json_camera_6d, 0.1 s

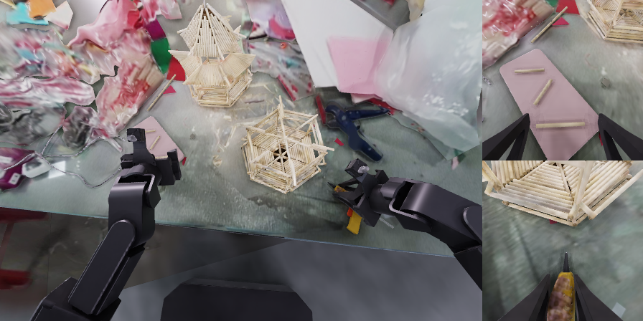R 235 73 535, -44 -3 90, 62 -73 28, 26. L -201 -16 563, -2 -50 86, 100 -5 -1, 72. Camera 551, -3 -38 -93
{"right": {"position": [0.235, 0.073, 0.535], "rotation": [-0.650, -0.678, -0.344, 0.619, -0.734, 0.277], "gripper": 0.026}, "left": {"position": [-0.201, -0.016, 0.563], "rotation": [-0.050, -0.862, -0.504, 0.998, -0.055, -0.006], "gripper": 0.072}}

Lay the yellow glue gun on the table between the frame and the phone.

{"right": {"position": [0.239, 0.072, 0.530], "rotation": [-0.650, -0.680, -0.341, 0.619, -0.733, 0.282], "gripper": 0.017}, "left": {"position": [-0.201, -0.018, 0.558], "rotation": [-0.051, -0.860, -0.508, 0.998, -0.058, -0.002], "gripper": 0.073}}
